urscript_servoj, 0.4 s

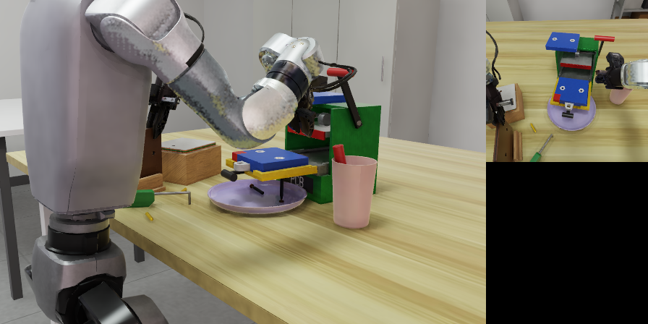R joints -45 -17 -3 2 112 80 -83, 352 -79 154, 58 26 -77, -14 96 23, 21. L joints -92 65 -119 36 -18 -79 -70, 213 226 123, -37 -8 -92, 28 -96 -3, 9. Camera -265 -676 291, 61 76 -22, 78 -62 0
servoj([-0.7915, -0.2970, -0.0543, 0.0346, 1.9564, 1.3977, -1.4439]) # right
rq_move(192) # right
servoj([-1.6122, 1.1279, -2.0732, 0.6337, -0.3111, -1.3742, -1.2253]) # left
rq_move(227) # left

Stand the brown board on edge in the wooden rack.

rq_move(195) # right
servoj([-1.5637, 1.1209, -2.0183, 0.6211, -0.2140, -1.3368, -1.1641]) # left
rq_move(255) # left
